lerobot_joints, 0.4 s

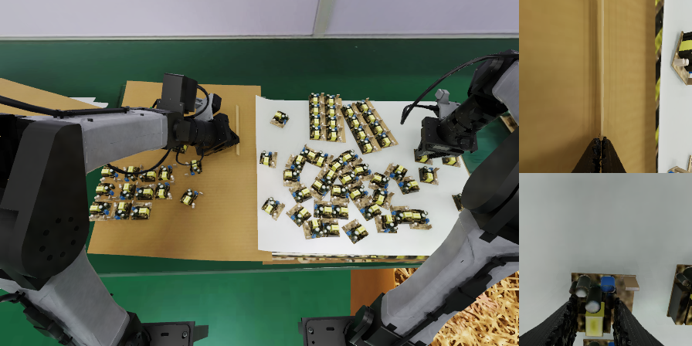R joints -32 121 101 -63 -2 -17, 373 -430 21, 11 -2 -99, -25 -97 0, 25. L joints -12 111 68 -11 31 -28, 434 28 8, 38 -61 -69, -4 -76 65, 4. Camera 45 -18 523, 49 -2 -87, -3 -100 1
{"right_j1.pos": -31.8, "right_j2.pos": 121.0, "right_j3.pos": 100.8, "right_j4.pos": -63.3, "right_j5.pos": -2.3, "right_j6.pos": -17.3, "right_grip.pos": 27, "left_j1.pos": -11.9, "left_j2.pos": 111.5, "left_j3.pos": 68.0, "left_j4.pos": -10.6, "left_j5.pos": 31.0, "left_j6.pos": -28.5, "left_grip.pos": 4}

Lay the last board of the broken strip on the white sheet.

{"right_j1.pos": -29.8, "right_j2.pos": 120.0, "right_j3.pos": 111.7, "right_j4.pos": -74.4, "right_j5.pos": -2.6, "right_j6.pos": -20.5, "right_grip.pos": 45, "left_j1.pos": -10.7, "left_j2.pos": 109.4, "left_j3.pos": 65.9, "left_j4.pos": -12.0, "left_j5.pos": 30.9, "left_j6.pos": -27.5, "left_grip.pos": 17}
